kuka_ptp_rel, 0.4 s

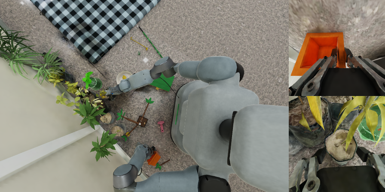R joints -29 79 -26 38 38 -11 -1, 645 -67 37, 64 30 -71, 43 -90 0, 83. L joints 165 71 -34 -87 -138 23 -7, 141 356 44, -44 22 -87, -45 -89 0, 18. Camera 286 -44 1251, 2 -6 -100, -99 -15 -1

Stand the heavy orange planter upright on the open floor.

R: GRIP(83.5)
L: PTP_REL {A1 -5.01, A2 -0.78, A3 1.02, A4 -5.55, A5 0.00, A6 -0.19, A7 -0.94}
L: GRIP(0.0)
